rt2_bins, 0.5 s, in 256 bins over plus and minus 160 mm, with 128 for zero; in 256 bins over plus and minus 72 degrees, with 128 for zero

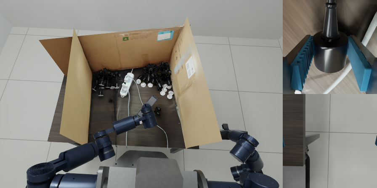R 311 -421 164, 32 2 -95, 4 -100 -1, 92. L 508 5 24, 41 -5 -91, -73 58 -37, 32. Camera 76 50 1221, 40 0 -92, 5 -100 2

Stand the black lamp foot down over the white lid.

0 128 128 128 128 128 128 1 119 127 157 109 125 145 199
